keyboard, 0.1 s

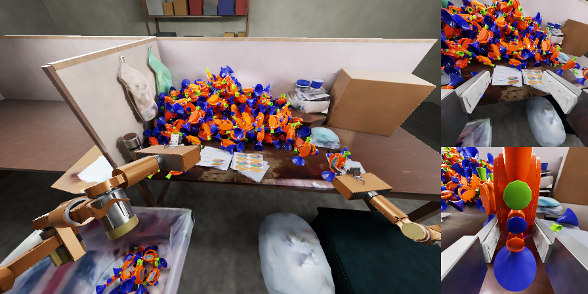R 524 506 444, -11 15 98, 99 0 11, 29. L -106 337 390, 35 40 85, 93 -21 -29, 59. Base. Camera 601, 0 65 76, 100 0 0

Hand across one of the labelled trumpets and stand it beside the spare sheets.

R> x29 L> a1 w2 x1
